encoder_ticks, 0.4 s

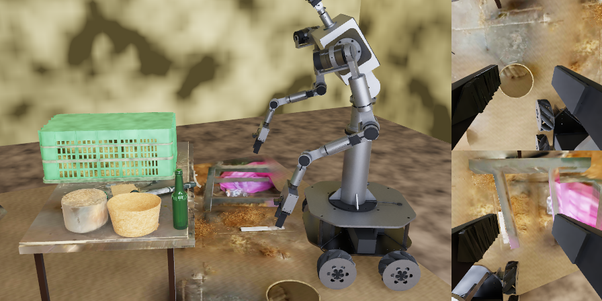R joints 117 -89 -59 -79 11 52 -10, 529 -412 -47, 34 0 -94, 0 -100 0, 72. L joints 70 102 -101 -81 12 43 -17, 445 433 -67, 32 -2 -95, -2 -100 2, 72. Base. Camera 599 2192 890, 4 -94 -34, -100 -4 0
3383,1032,1382,1153,2179,2637,1935,72,2849,3208,903,1126,2181,2540,1857,72,0,0,2048

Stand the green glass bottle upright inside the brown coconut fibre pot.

3383,1032,1382,1153,2179,2637,1935,72,2849,3208,903,1126,2181,2540,1857,72,19,0,2023
